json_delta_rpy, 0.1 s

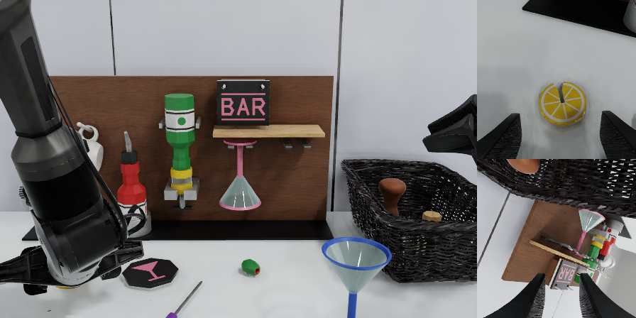R 451 -250 200, 61 68 -41, -79 49 -37, 27. L 395 239 38, 75 33 -57, 39 -92 -1, 59. Camera -185 29 355, 96 -2 -28, -2 -100 0

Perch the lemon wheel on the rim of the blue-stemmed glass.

{"right": {"grip": 0.28}, "left": {"position": {"x": 6.6, "y": 2.5, "z": -4.8}, "grip": 0.58}}
